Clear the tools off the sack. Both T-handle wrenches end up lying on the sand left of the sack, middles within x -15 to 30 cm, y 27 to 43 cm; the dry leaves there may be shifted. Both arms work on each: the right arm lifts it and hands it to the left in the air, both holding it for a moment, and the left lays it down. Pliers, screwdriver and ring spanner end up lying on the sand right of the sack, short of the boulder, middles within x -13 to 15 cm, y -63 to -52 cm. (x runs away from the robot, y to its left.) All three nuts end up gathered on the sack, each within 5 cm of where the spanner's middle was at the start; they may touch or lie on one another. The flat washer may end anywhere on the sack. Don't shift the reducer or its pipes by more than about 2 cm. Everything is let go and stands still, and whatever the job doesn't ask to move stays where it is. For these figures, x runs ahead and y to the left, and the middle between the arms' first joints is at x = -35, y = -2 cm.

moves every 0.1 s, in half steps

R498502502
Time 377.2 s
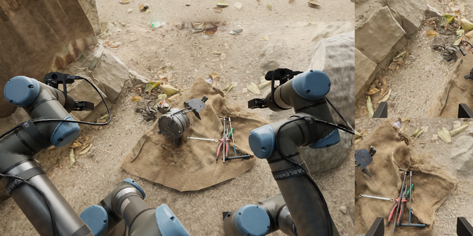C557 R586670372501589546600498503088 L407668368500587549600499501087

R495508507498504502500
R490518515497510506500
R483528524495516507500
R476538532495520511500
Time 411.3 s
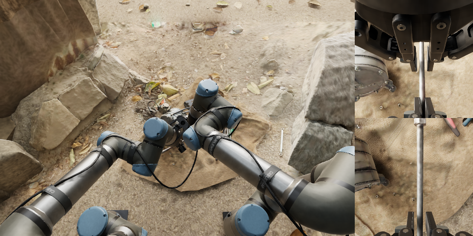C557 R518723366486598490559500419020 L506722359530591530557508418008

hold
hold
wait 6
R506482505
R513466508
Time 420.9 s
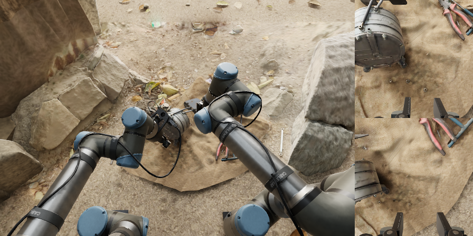C557 R532707372486599490559500419045 L490715358528593522566498425032

L602430467495526509500
L563456479497518506500
L527482491498508502500
hold
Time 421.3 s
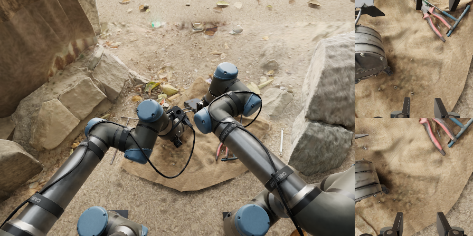C557 R532707372486599490559500419045 L501708354527595518559498419034

hold
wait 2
R502502500
R506506503498506498500
R509514505498516498500
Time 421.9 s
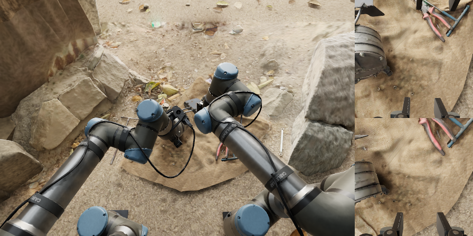C557 R532708372486599490558500419045 L501708354527595518559498419034

R517524510496526496500
R523534511497532494500
R529540513497540494500
R533546514497546492500
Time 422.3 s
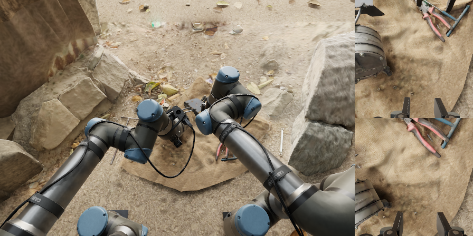C557 R537714374488599491538496407045 L501708354527595518559498419034

R537550514495552491500
R541556513495556491500
R547560511495562491500
R551564510495566491500
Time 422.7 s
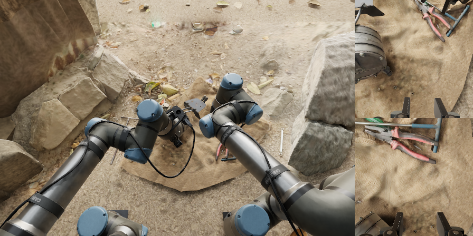C557 R543723376490599492507493400045 L501708354527595518559498419034

R553564508495568489500
R556566506495570489500
R558566503497572490500
R558566501497572492500
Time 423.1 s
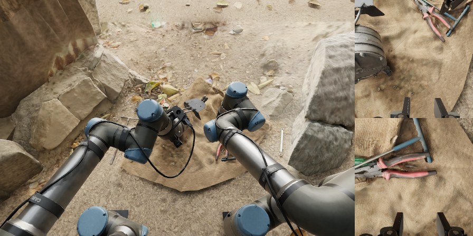C557 R555736377493600494457491410045 L501708354527595518559498419034

R559564497497572492500
R559562493497572492500
R560560489499570492500
R556558488499568492500
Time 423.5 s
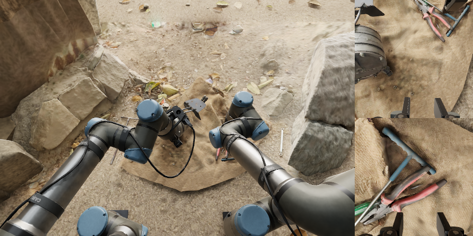C557 R565747376496600495422494438045 L501708354527595518559498419034

R554554486499564494500
R550550486499560494500
R548544483501556494500
R544540485501552494500
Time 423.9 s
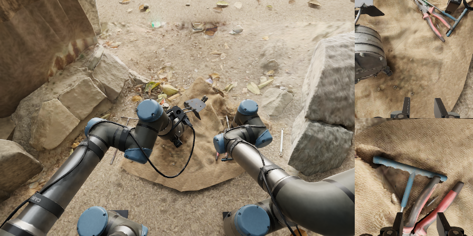C557 R574756373498600496404497472045 L501708354527595518559498419034

R538536484501546494500
R532530486500538496500
R526524487500530496500
R521516490500522498500
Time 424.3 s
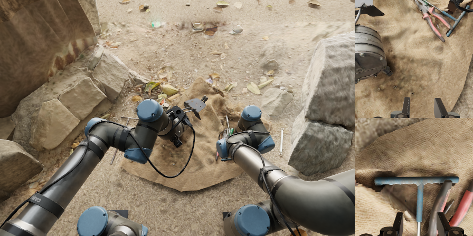C557 R580760371500600497400499493045 L501708354527595518559498419034

R513510493500514498500
R506506497500506500500
hold
hold
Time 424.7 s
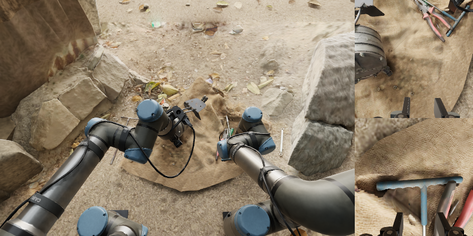C557 R581762370500600497400500499045 L501708354527595518559498419034

hold
hold
R496510500500500500472
R494520497500500500472
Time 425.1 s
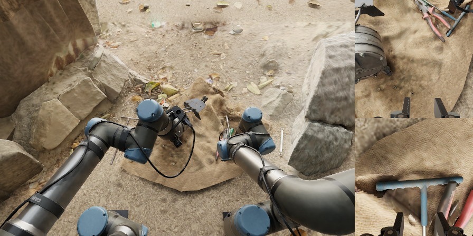C557 R581763370500600497400500499035 L501708354527595518559498419034

R492528497502498500473
R493528495502498500490
R492528497
R492528497
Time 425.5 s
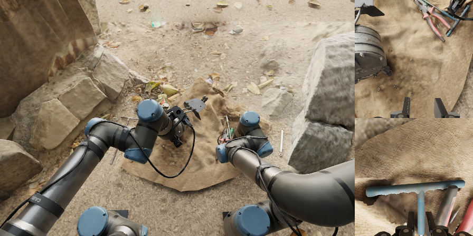C557 R579768369500600498400500498016 L501708354527595518559498419034

R496528498
R496528498
R500524498
R500520500
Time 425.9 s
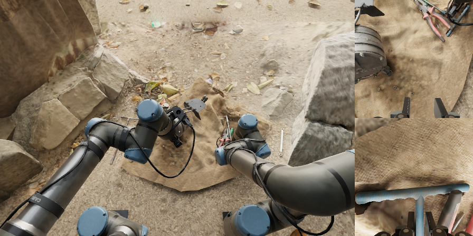C557 R579773369500600498400500498016 L501708354527595518559498419034

R500514500
R500510500
R500506500500498500483
R500502500500498500483
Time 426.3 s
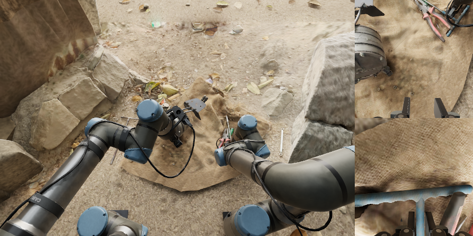C557 R579774369500600498400500498013 L501708354527595518559498419034

R500500500500498500484
R500500500500500500489
R500500500500500500489
R500500500500500500489
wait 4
R501494492
R500488484
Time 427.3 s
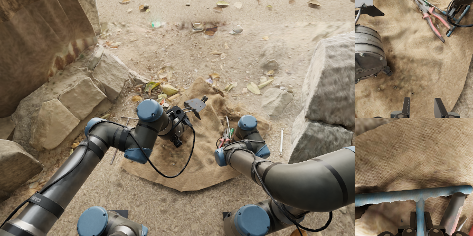C557 R579774369500600498400500497011 L501708354527595518559498419034

R500484480
R500484480
R499464478
R497444475
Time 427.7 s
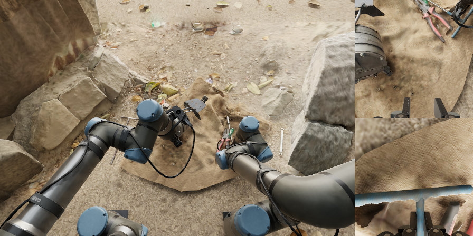C557 R579771364500600497400500497011 L501708354527595518559498419034

R488418481506498501490
R481404488510496499490
R470390499516494500490
R465384504518494502490
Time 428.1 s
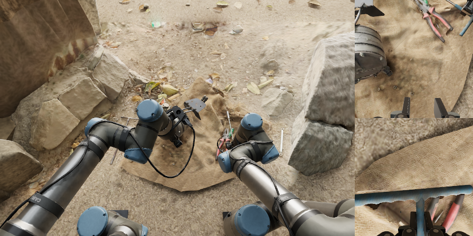C557 R576752361500600504400500495011 L501708354527595518559498419034

R463380506522492502490
R463380504522492502490
R463382506520490502490
R463382506520492502490
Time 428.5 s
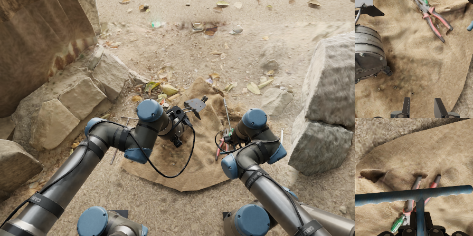C557 R570733362498599515400500490011 L501708354527595518559498419034

R475424503512494501490
R488466501506498501490
hold
hold
